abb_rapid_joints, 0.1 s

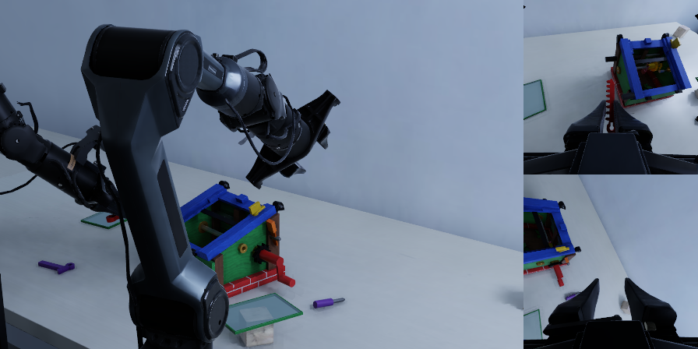R joints 18 72 -41 -20 7 -36, 358 -209 237, 83 20 -53, 55 -43 71, 43. L joints -40 90 -22 -21 -24 5, 282 114 99, 69 -35 -63, -40 -91 7, 15. Camera -577 -894 577, 73 61 -31, 64 -77 0
T_ROB_R: MoveAbsJ [18.2,72.1,-40.9,-20.2,6.5,-36.3], vmax, fine, tool0;
T_ROB_R: g_MoveTo 43.3;
T_ROB_L: MoveAbsJ [-39.9,89.7,-21.8,-20.9,-23.7,5.4], vmax, fine, tool0;
T_ROB_L: g_MoveTo 14.5;

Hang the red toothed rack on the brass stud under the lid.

T_ROB_R: MoveAbsJ [21.3,76.5,-39.0,-20.4,-14.2,-60.6], vmax, fine, tool0;
T_ROB_R: g_MoveTo 43.7;
T_ROB_L: MoveAbsJ [-45.3,89.2,-26.6,-18.7,-33.3,-3.3], vmax, fine, tool0;
T_ROB_L: g_MoveTo 0.0;
